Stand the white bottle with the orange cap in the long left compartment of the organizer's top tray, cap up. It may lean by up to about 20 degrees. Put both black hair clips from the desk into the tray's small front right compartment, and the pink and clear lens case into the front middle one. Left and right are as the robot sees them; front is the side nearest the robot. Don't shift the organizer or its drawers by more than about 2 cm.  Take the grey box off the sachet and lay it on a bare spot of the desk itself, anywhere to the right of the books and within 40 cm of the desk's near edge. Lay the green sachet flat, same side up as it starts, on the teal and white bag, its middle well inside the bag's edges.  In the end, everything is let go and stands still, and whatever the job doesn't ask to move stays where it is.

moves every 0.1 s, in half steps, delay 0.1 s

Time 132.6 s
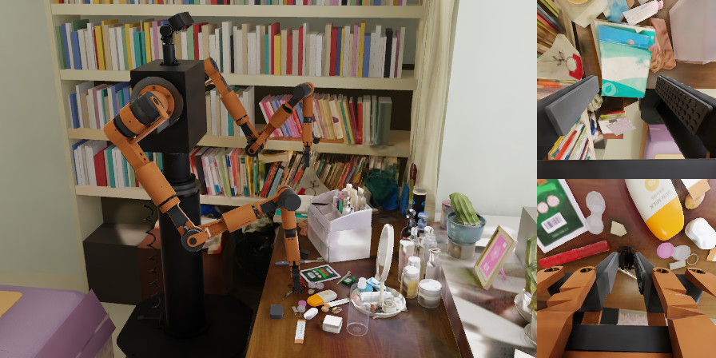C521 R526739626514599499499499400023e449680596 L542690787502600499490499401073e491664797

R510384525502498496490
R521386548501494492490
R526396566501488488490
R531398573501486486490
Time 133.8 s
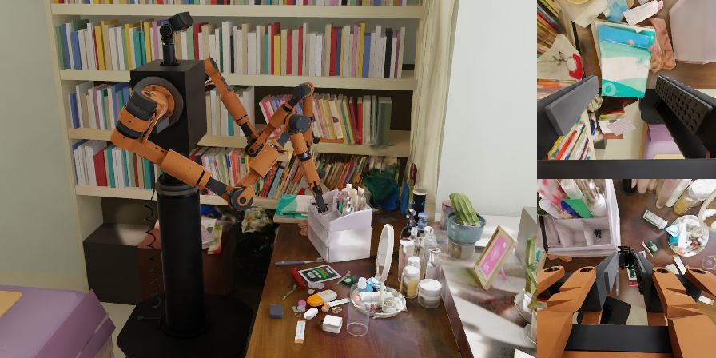C521 R549687673536593509522501402023e478658623 L542690787502600499490499401073e491664797

R555492591501488490490
R534518563501494494490
R516542541502496496490
R505546514
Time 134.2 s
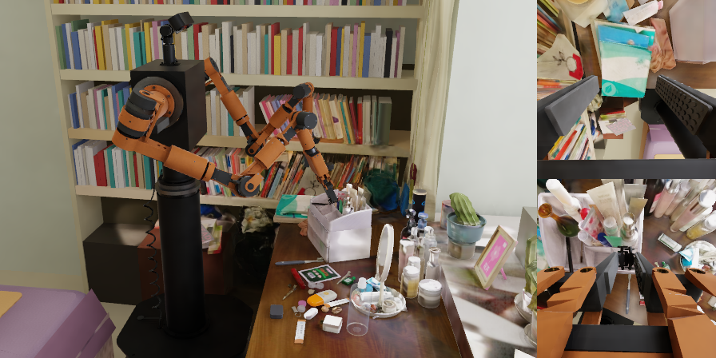C521 R559688689541590512529500404023e480654631 L542690787502600499490499401073e491664797

R504536500
R502522498
R500514498
R500506500
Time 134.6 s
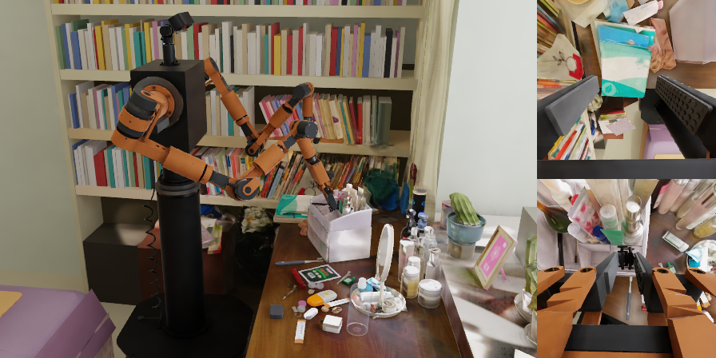C521 R560695690541590513529500404023e478656631 L542690787502600499490499401073e491664797

hold
hold
hold
R500518498
R502534496498502500490
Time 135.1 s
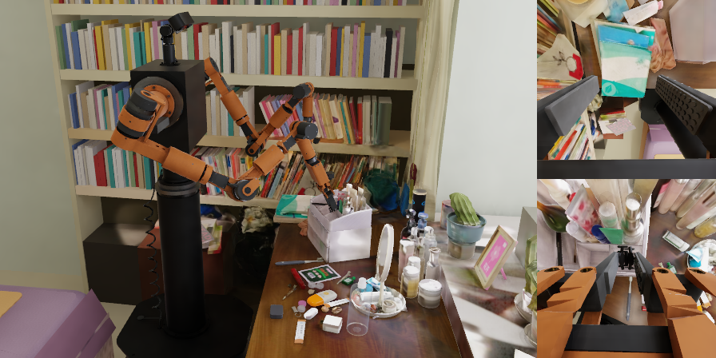C521 R560696690541590513529500404023e477657631 L542690787502600499490499401073e491664797

R500542496
R500540500
R500536500
R500530500
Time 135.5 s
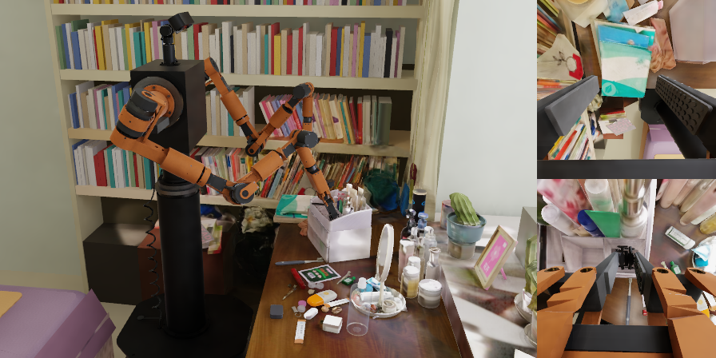C521 R560704690541590512529499404023e475659631 L542690787502600499490499401073e491664797

R498520500
R498512498e503502488
R500506500e505500487
hold
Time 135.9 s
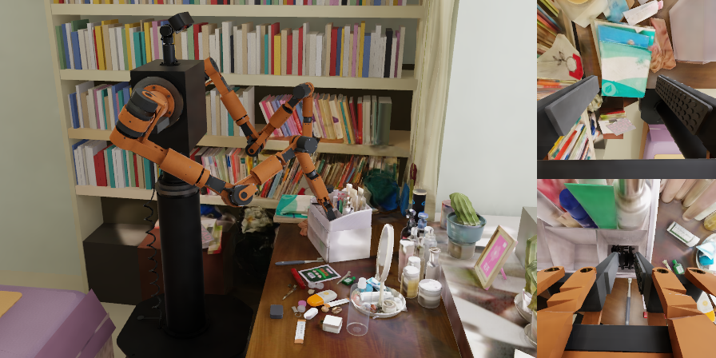C521 R560708689541590511528499404023e474661630 L542690787502600499490499401073e491664797

hold
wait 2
R500500500500500500514
R500500500500500500508
R500500500500500500507
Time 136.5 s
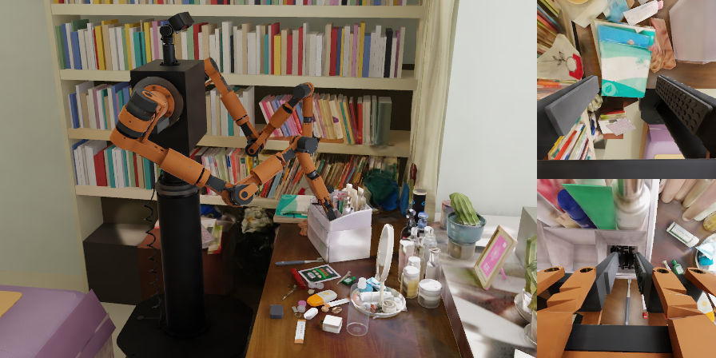C521 R560708689541590511528499404026e474661629 L542690787502600499490499401073e491664797

hold
hold
hold
R498466500
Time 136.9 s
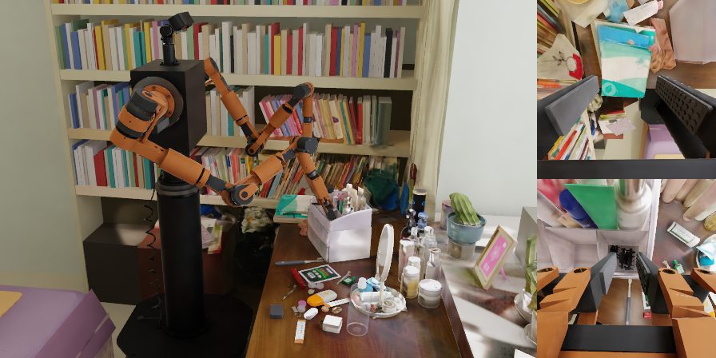C521 R560708689541590511528499404029e475660629 L542690787502600499490499401073e491664797

R496430502
R478420476502498498500
R459426448504494496500
R447464413503492492500
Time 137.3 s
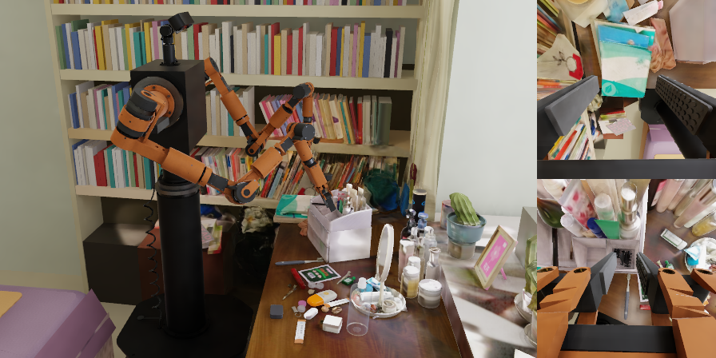C521 R557695686542590512530499405029e476660626 L542690787502600499490499401073e491664797

R444492395505490489500
R445516385505490491500
R451520384505490489500
R455534386505488489500
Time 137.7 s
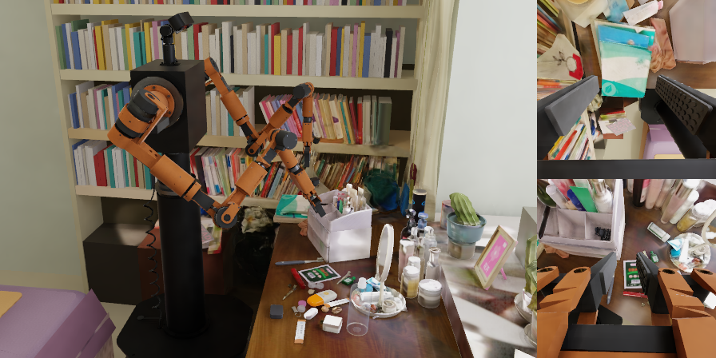C521 R545693665547586519537500407029e465670606 L542690787502600499490499401073e491664797

R461546385507488489500
R467556387507490489500
R469562390505490489500
R471568390505488491500
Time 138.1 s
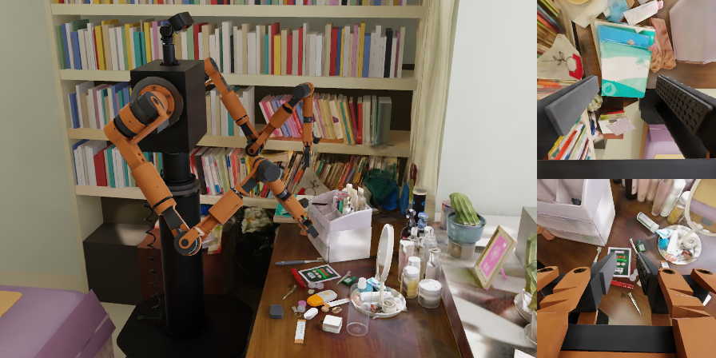C521 R538702642553580528546501411029e443678581 L542690787502600499490499401073e491664797

R473570390505488491500
R473570388505490489500
R471568390507490489500
R475564404505492491500
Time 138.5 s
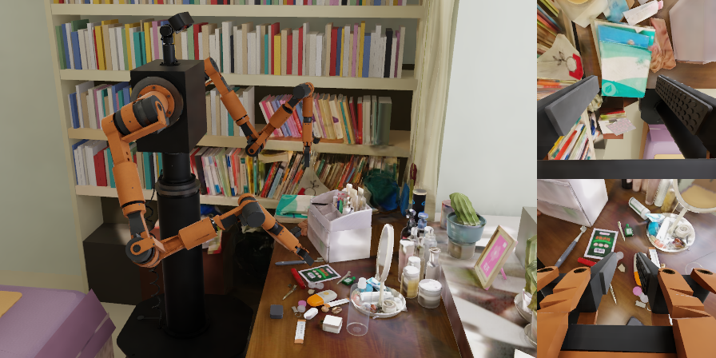C521 R533716620556574537556499417029e419676562 L542690787502600499490499401073e491664797

R480558418505494493500e435482468
R500550460504496498500
R517544492
R521530510
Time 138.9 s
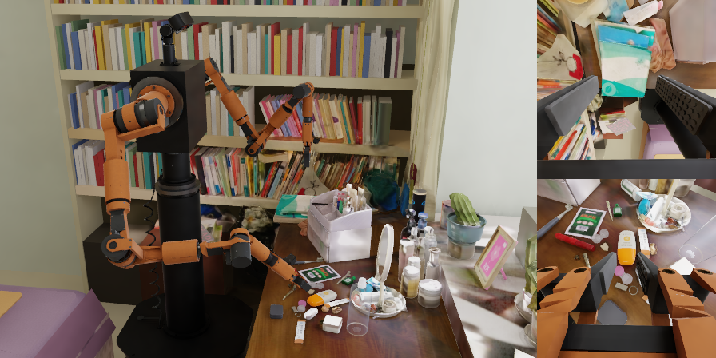C521 R531728606557572541559499419029e408673556 L542690787502600499490499401073e491664797

R517524508
R511516507
R507508505
R502504502
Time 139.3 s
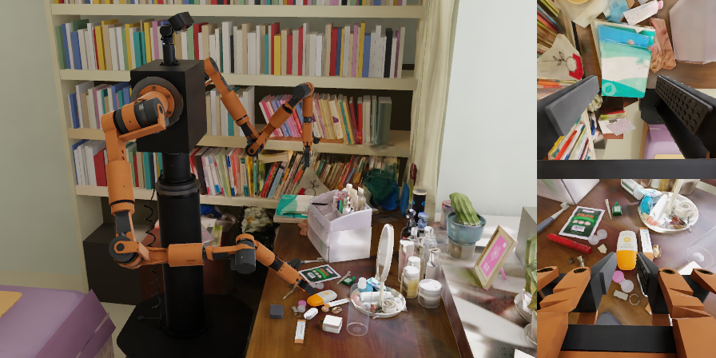C521 R534732608557571542559500419029e411675558 L542690787502600499490499401073e491664797

hold
hold
hold
R509514509502502498525
R518528518502502496525
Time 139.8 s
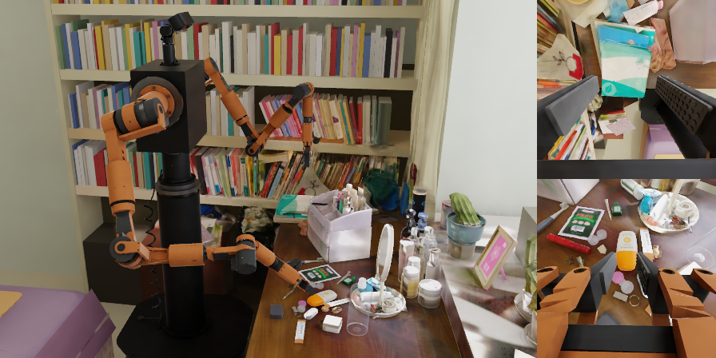C521 R535732609557571542559500419032e412676559 L542690787502600499490499401073e491664797

R524538524500502498518
R529542525500502500505
R526534522
R520528516
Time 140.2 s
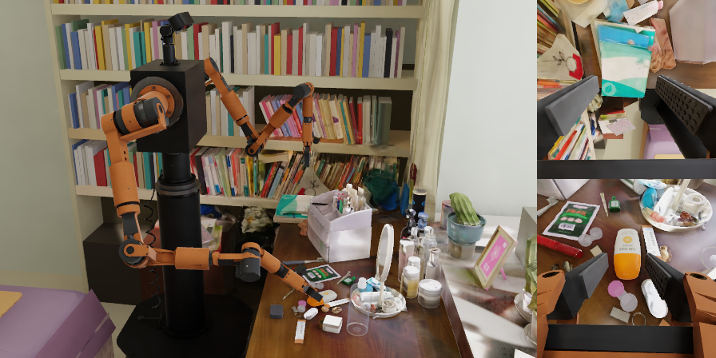C521 R540740613559570541558499418052e415678565 L542690787502600499490499401073e491664797

R513516509
R509508507
R504504504
hold
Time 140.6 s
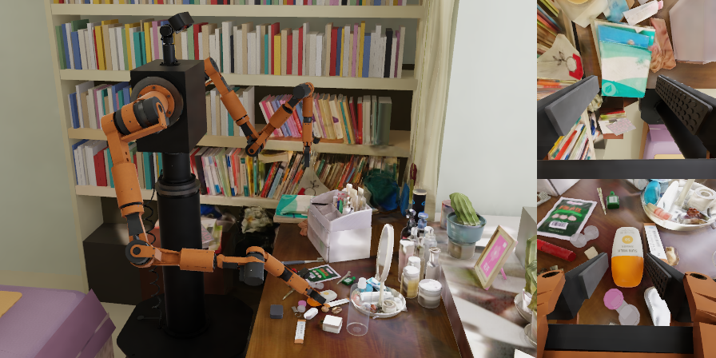C521 R542744615559570541558500418052e417680567 L542690787502600499490499401073e491664797

hold
hold
R500500500500500500460
R500500500500500500460
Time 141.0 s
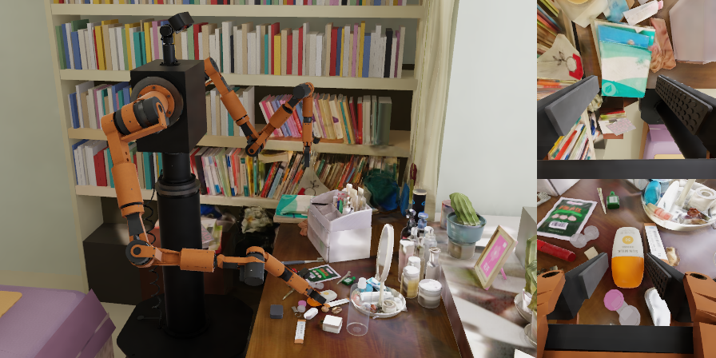C521 R542744615559570541558500418049e417680568 L542690787502600499490499401073e491664797

R500500500500500500460
R500500500500500500460
R500500500500500500460
hold
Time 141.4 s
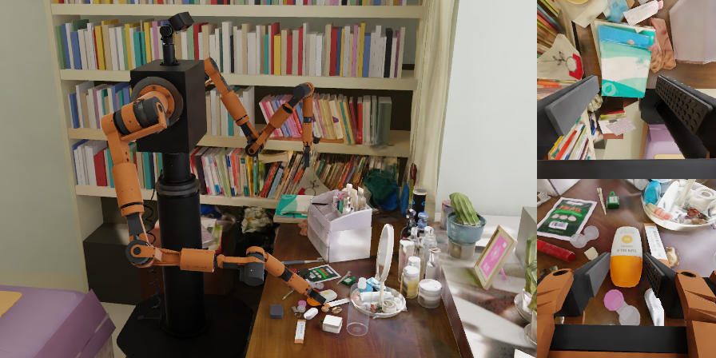C521 R542744615559570541558500418046e418680567 L542690787502600499490499401073e491664797

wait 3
R502468498
R502436496
R500406518509508511490
R494388545520518524490
R495392573533528535490
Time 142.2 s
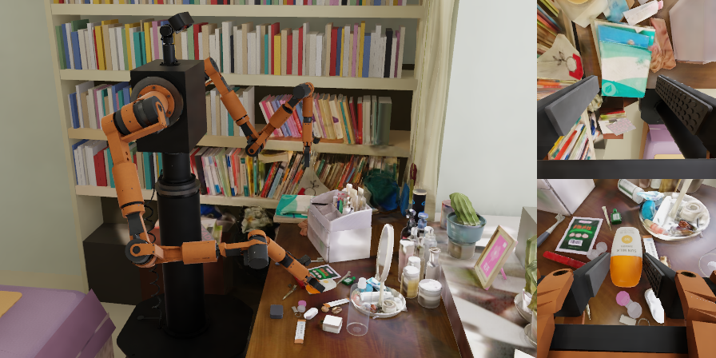C521 R541730618555572542553509415046e421678566 L542690787502600499490499401073e491664797

R490404589543536546490
R489410599547538550490
R492410601547538550490
R496416605545538550490
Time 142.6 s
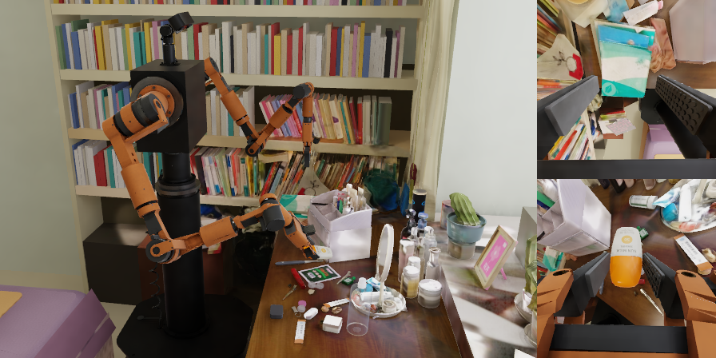C521 R539709637543574552517550415046e435679576 L542690787502600499490499401073e491664797

R500422608543538550490
R507430614535540553490e581488611
R511434619526540558490e588476620
R514438625524540558490
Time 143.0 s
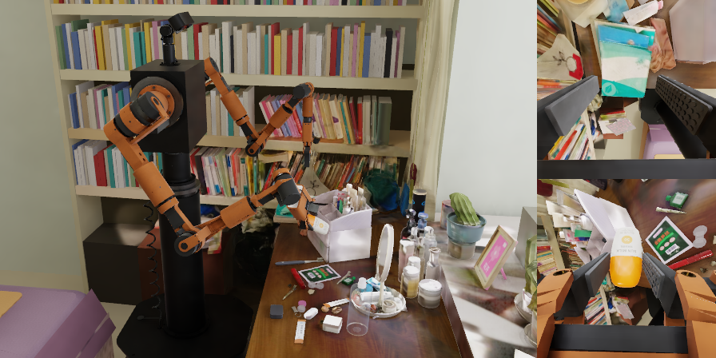C521 R539694659531573561467569435046e451677596 L542690787502600499490499401073e491664797

R518442625523538556490
R520446625523538556490
R520446625523540556490
R524452624522540558490
